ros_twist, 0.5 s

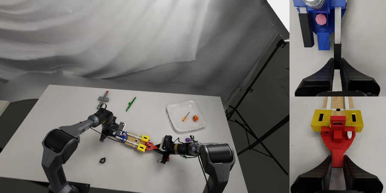R 276 -103 27, 19 74 -65, 97 -25 0, 18. L 329 185 48, 1 2 -100, -97 26 0, 11. Camera -70 -37 919, 64 3 -77, 9 -100 3

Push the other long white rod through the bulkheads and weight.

right_twist: {linear: {x: -0.001, y: 0.000, z: 0.000}, angular: {x: 0.00, y: 0.01, z: 0.00}}
right_gripper: {position: 0.004}
left_twist: {linear: {x: -0.005, y: -0.024, z: -0.001}, angular: {x: 0.01, y: 0.01, z: 0.00}}
left_gripper: {position: 0.000}
